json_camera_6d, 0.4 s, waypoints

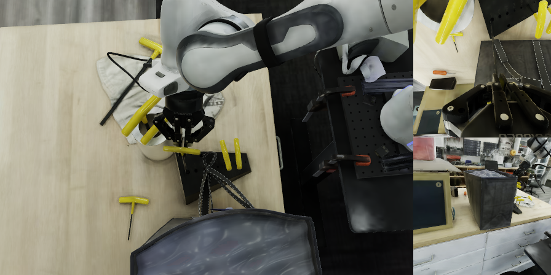R -52 26 921, -6 81 59, 100 9 -3, 6. Camera 1131, 0 -29 -96
{"arm": {"position": [-0.052, 0.026, 0.921], "rotation": [0.080, -0.582, 0.809, 0.995, 0.092, -0.032], "gripper": 0.006}}

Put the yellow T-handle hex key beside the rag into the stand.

{"arm": {"position": [-0.051, 0.027, 0.926], "rotation": [0.081, -0.582, 0.809, 0.995, 0.094, -0.032], "gripper": 0.000}}
